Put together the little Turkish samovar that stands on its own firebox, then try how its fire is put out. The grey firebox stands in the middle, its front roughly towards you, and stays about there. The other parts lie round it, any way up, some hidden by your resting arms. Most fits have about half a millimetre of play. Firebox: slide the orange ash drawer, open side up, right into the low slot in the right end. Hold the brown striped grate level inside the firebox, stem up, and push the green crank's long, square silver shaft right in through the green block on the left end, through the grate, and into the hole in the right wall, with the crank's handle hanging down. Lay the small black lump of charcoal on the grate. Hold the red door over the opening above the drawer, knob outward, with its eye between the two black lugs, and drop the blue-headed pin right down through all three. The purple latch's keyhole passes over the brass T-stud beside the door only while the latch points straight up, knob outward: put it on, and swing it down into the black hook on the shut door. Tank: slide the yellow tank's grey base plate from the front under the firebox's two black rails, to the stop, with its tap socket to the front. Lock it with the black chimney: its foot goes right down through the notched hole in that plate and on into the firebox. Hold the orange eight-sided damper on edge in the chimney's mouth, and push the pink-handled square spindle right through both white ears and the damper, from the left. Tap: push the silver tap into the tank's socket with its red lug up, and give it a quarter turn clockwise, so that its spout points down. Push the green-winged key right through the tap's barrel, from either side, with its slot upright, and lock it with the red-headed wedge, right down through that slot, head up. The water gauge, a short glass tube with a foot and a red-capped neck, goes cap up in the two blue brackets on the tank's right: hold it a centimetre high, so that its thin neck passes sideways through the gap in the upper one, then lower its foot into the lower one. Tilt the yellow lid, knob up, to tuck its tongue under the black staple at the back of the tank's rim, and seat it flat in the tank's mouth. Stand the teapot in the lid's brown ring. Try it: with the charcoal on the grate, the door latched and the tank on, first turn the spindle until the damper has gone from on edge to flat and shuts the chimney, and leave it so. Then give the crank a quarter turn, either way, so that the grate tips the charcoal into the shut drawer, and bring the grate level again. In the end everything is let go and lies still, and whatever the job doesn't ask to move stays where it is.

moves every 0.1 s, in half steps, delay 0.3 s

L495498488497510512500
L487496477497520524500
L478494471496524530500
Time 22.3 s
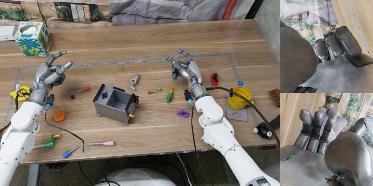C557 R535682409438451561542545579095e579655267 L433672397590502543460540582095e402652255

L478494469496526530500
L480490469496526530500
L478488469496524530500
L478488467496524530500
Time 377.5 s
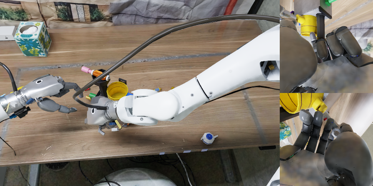C557 R469686338490599487410496543024e574579321 L447670350551586508537470588039e383635248

hold
hold
hold
hold
R500500502
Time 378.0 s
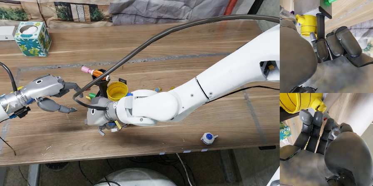C557 R469687337490599487410497543024e574580321 L447670350551586508537470588039e383635248

R502500506
R503500508
R505500512
R507500516
R507500518
R509500519
R509498519
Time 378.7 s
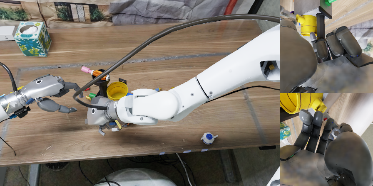C557 R469687338490599487410497543024e574579321 L447670350551586508537470588039e383635248

R509498519
R509498521
R509498521
R507498520
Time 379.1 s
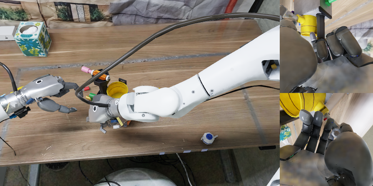C557 R470687339490599486410497543024e575579320 L447670350551586508537470588039e383635248

R507498518
R507500518
R507500518
R507498518
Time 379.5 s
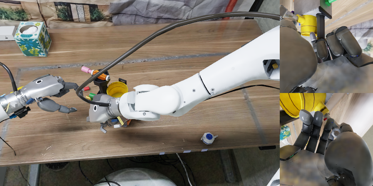C557 R470687340490599486409497542024e576579320 L447670350551586508537470588039e383635248

R507498518
R507500518
R505500516
R505500516
R507498516
R503498508
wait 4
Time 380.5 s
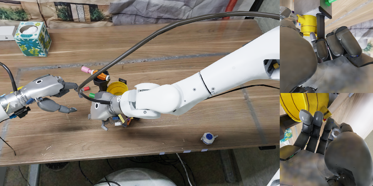C557 R471687342490599487410497544024e576578320 L447670350551586508537470588039e383635248

R502498504496498498490
R503498508494496496490
R505498514494496494490
R507498514494496494490
R503498508
R500498506
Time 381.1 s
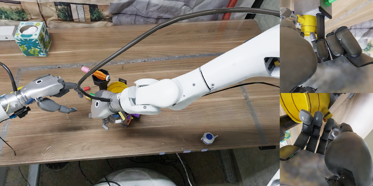C557 R472687343493598484409501542024e576577320 L447670350551586508537470588039e383635248

R500500506
R500500506
R500500506
R500500504
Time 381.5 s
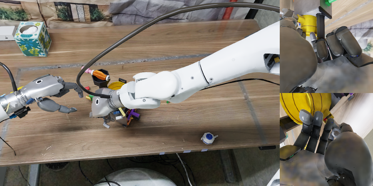C557 R472687344495598482408503540024e576576320 L447670350551586508537470588039e383635248

R502500504
R502500504
R500500504
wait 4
R502500504505500514490
R502500504512500529490
R506500500514502535490
R506502494512502533490
R506502494512502533490
R506504494512502535490
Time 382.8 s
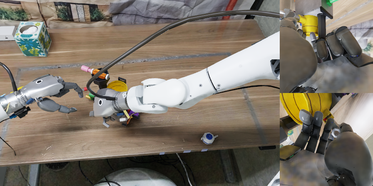C557 R472686345480597489409486539024e582581318 L447670350551586508537470588039e383635248

R504504494512502535490
R504504494512502535490
R504506494512502535490
R504506494512502535490
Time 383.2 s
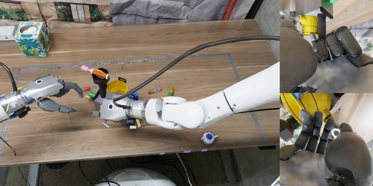C557 R472686345458591499415461536024e590591313 L447670350551586508537470588039e383635248

R504506494512500533490
R502506494512500533490
R502506496514502535490
R500506496514502535490
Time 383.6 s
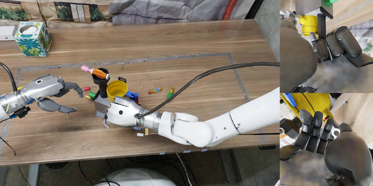C557 R473686345437577508428438531024e594604308 L447670350551586508537470588039e383635248

R498506494512500533490
R498506494512500533490
R498504496507500520490e492556469
R496504494499500508490e501528480
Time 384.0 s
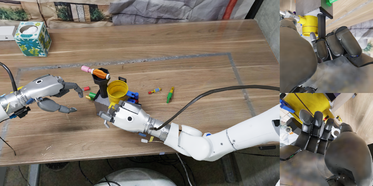C557 R473686345421559515445420523024e593617303 L447670350551586508537470588039e383635248

R498500496
R498500496
R498502496
R498500496
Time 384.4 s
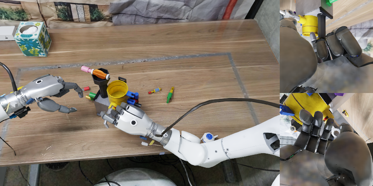C557 R473687345416551517452415520024e591625299 L447670350551586508537470588039e383635248

R498500496
R498502496
R498502496
R498500496
